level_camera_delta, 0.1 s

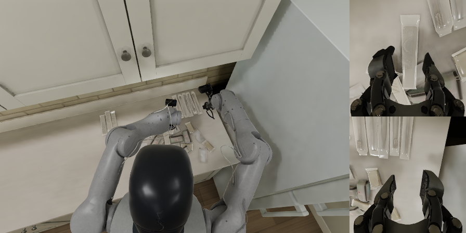R 227 989 598, -15 91 39, 93 0 37, 44. L 8 1074 545, 1 91 41, 100 2 -8, 46. Camera 1120, 2 88 47, 100 -2 0

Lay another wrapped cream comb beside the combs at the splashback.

R500500500500500500501 L501504503499502500501
